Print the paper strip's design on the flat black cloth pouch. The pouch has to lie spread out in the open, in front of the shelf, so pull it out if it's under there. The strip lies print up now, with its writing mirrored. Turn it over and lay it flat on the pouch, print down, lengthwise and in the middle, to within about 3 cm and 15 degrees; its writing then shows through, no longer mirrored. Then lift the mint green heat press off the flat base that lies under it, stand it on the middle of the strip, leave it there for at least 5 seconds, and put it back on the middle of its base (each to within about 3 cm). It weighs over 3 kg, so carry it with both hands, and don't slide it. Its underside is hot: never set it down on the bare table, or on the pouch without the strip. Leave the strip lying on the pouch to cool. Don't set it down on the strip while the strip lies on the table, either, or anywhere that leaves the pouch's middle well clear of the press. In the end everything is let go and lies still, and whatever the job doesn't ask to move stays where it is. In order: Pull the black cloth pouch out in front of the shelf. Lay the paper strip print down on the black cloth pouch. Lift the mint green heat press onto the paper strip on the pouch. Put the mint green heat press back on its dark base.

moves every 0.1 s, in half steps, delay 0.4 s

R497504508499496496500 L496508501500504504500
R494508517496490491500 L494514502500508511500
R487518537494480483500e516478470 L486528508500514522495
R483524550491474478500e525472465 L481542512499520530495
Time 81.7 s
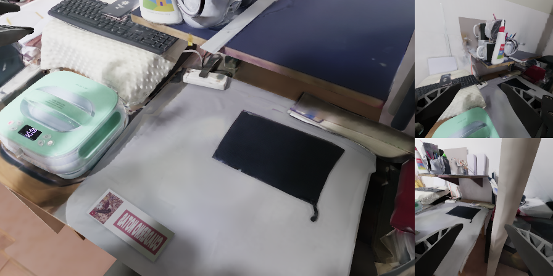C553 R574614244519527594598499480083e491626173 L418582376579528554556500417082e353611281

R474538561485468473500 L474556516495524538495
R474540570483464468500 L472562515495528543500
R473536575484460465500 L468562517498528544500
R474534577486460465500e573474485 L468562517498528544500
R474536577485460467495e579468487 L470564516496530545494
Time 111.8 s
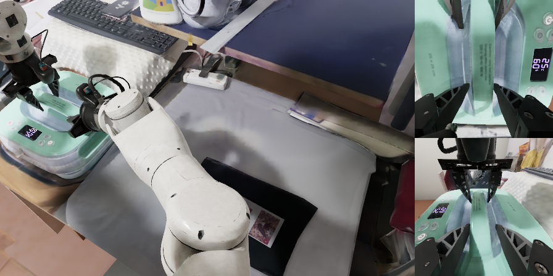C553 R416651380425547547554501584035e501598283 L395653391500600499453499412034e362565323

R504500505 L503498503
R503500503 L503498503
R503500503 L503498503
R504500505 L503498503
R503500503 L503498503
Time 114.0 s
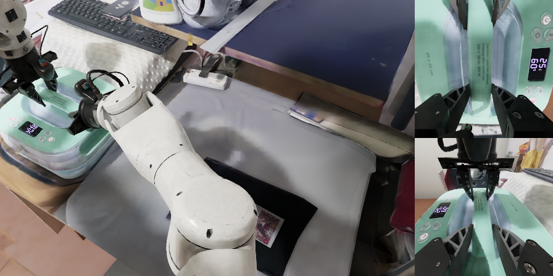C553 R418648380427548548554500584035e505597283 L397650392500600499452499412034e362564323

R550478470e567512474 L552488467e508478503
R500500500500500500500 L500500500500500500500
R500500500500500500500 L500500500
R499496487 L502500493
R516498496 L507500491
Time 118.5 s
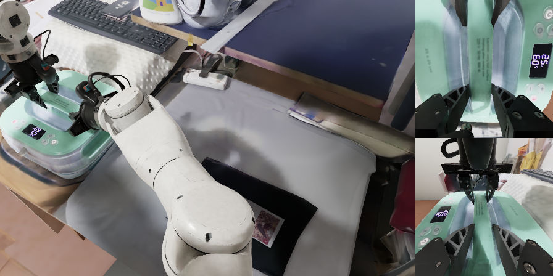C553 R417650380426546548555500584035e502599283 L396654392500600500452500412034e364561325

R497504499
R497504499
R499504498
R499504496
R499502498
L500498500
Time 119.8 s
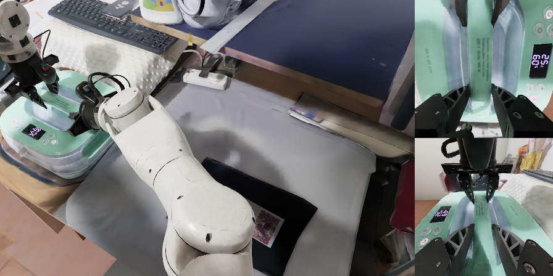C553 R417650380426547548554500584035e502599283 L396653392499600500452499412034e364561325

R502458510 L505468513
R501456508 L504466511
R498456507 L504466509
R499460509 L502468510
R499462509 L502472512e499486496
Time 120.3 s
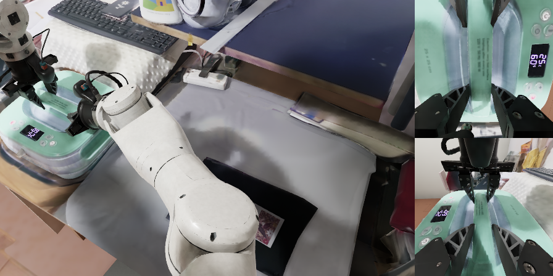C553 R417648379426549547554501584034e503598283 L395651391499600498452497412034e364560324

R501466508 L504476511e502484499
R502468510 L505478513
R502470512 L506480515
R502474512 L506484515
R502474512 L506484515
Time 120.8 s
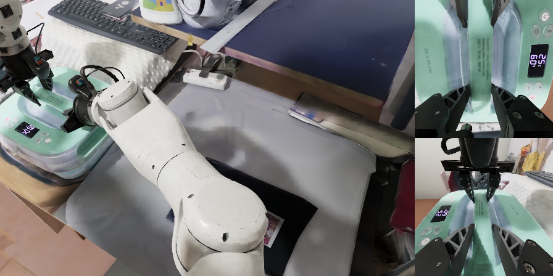C553 R416644377426549547554501584034e505597283 L395648390499600497452497412034e362560323

R502474512 L506484515
R501474513 L504484516
R501474513 L504484516
R501474513 L504484516
R500478511 L502490512
R498484507 L501494508
R497488503 L500498504
R497490503
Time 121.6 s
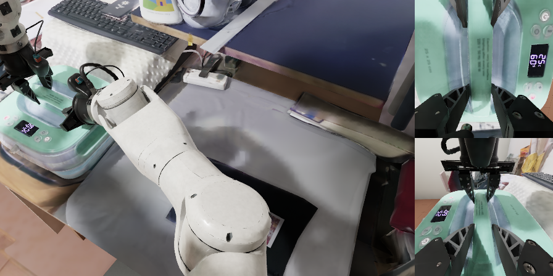C553 R417643378426548547554500584034e506597283 L395646390499600498452498412034e362559323

R497490503
R496490501
R500490500 L502500499
R504490499 L504498499
R509490495 L510498494
R513490489 L515496490
R523490482 L526496484
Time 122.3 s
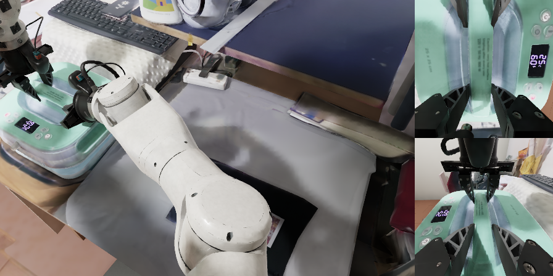C553 R417642379426548548554500584034e507597283 L396645391500600499452499412034e362558323

R531490480 L533496479
R541490473500500500490 L544496475e508480503
R548490469 L550494470e512476504
R555490466501502502490 L557496465501502502490
R560494462e563520458 L563498463
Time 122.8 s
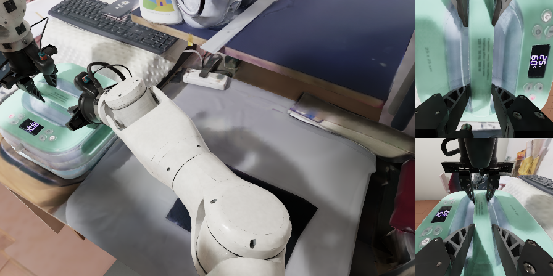C553 R423640376426547548554500584034e515597280 L401644388500600500452499412034e363557323

R564496460e561522453 L568500461498504501490
R566498460500502500490 L570502458
R567498457 L570504458
R568500459500502500490 L570504458500504500490
R568500459 L572504459
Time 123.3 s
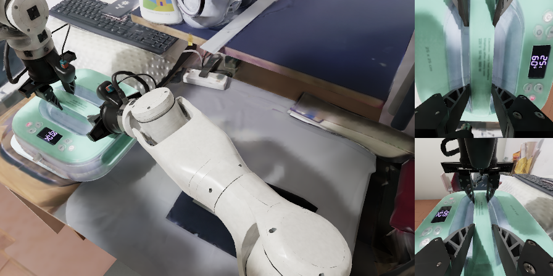C553 R438639367427547549556500583034e530599272 L417642380499600500452500412034e366553325

R568500461e546512441 L572504459498504501490
R570498460500502500490e541512439 L573502461
R570498460 L573502461498504501490
R571500462501502502490 L573504461
R572500464 L574504463500504500490
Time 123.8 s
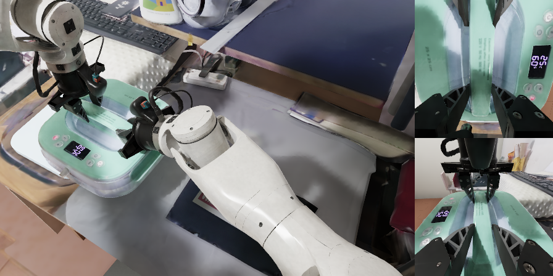C553 R457639357428547550557500582034e545600259 L436643370499600500450500413034e375548329

R571500462500502500490 L573504461
R572498464 L573504461
R570498464e520502441 L573504461497502499490
R571498466500502500490e516504440 L574502463
R568500465 L572504464497504499490
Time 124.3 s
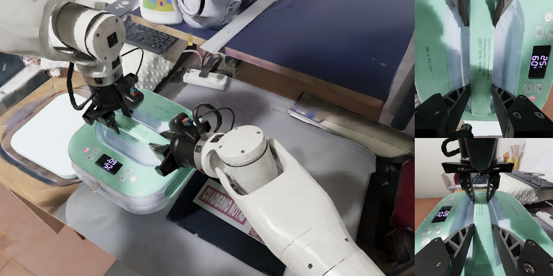C553 R476639347429547552559500581034e554600244 L455643361499600500448500415034e389545335

R568502465501502502490 L570504464
R567502468 L568504465
R565504468500502500490 L566506466
R563506469 L564508467498502501490
R561506470500502500490e504500460 L562508467e566496494
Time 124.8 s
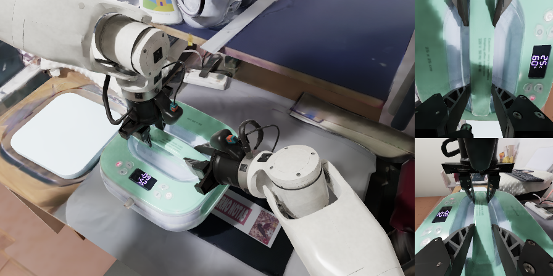C553 R495639339430547553560500580034e560597230 L475643353499600500446500416034e405545338

R558506471e501504463 L561510470e565494490
R556508474501504502490 L558510471499502498490
R553512475 L554512473
R551514476 L551514472
R545518478 L546518476497502499490e556500483
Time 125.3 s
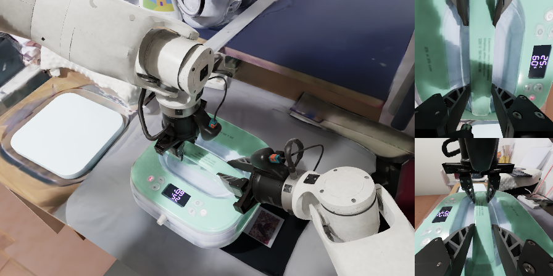C553 R512641331431548554561500579034e562595219 L492645345498600500445499416034e421546338

R541520480 L543522477e556496478
R531522486 L531522481
R525526488 L524526484
R515528490 L516528485
R510528492 L511528489e529500487
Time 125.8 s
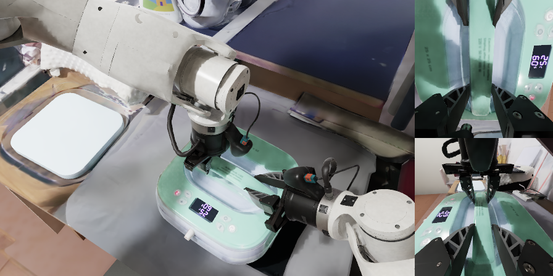C553 R525645325431547555562499578034e562594214 L505649339499600501444500417034e435548335

R502526495 L503526490e526494484
R499524498e494518500 L498520494
R495522498e493518498 L495518493
R495522493 L496516491
R495518493 L496512489e513492489
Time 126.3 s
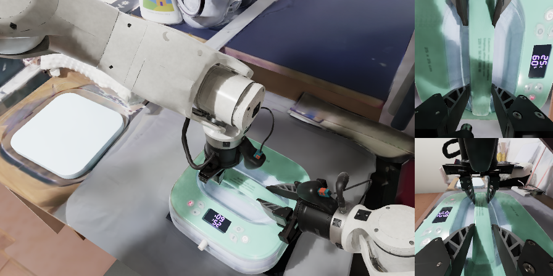C553 R530651322431547555562499578034e562595213 L509655337500600501444501417034e442549332

R496516495 L496510491e514486486
R495512498 L495506493
R495512498 L495506493
R495510498 L495504493
R495510498 L495504493
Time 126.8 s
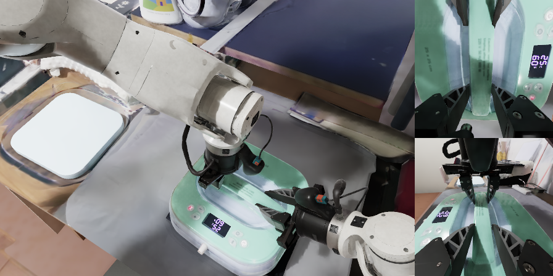C553 R530654322431547555562499578034e561598213 L509658336500600501444501417034e445549331

R495510498496502501514 L495504493496500501514
R495510498496502501513 L495504493496500501513
R494510496496500501510 L495504493496500501511
R499520487 L493508498
R500516489 L493506498
R500510494 L496504500
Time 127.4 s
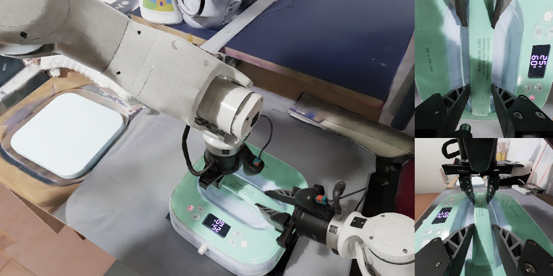C553 R529653323431545557563498578045e561598213 L509658336500600500444500417045e445548330

R500508496
R501508497 L496506501
R501510497 L499508503
R497506499 L501506502e510494492
Le509490490
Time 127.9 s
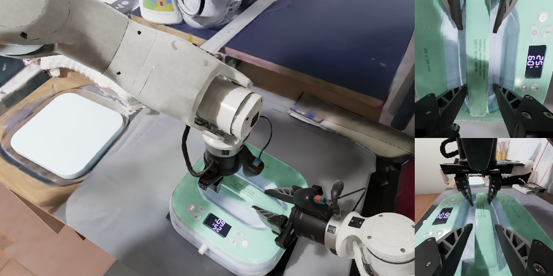C553 R529655322431546555563500578046e561598213 L509659335500600499444499417046e446548330

hold
hold
hold
hold
hold
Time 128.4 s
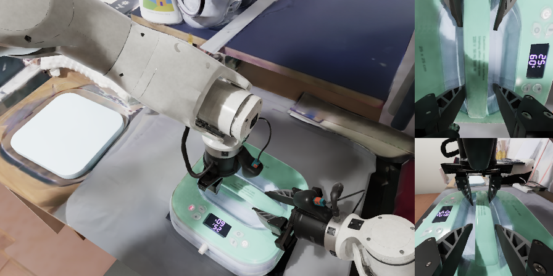C553 R529656322431547555563500578046e561598214 L508660336499600499444499417046e447548329

hold
hold
hold
hold
hold
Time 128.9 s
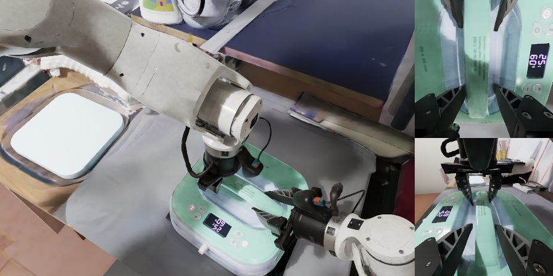C553 R529656322431547555563501578046e561598214 L509660336499600499444499417046e447548329

hold
hold
hold
hold
hold
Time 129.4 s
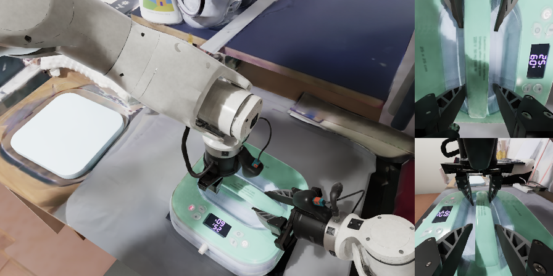C553 R529656322431547555563501578046e561598214 L509660336499600499444499417046e447548329

hold
hold
hold
hold
hold
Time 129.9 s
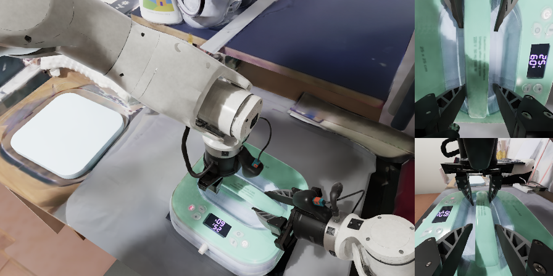C553 R529656322431547555563501578046e561598214 L509660336499600499444499417046e447548329

hold
hold
hold
hold
hold
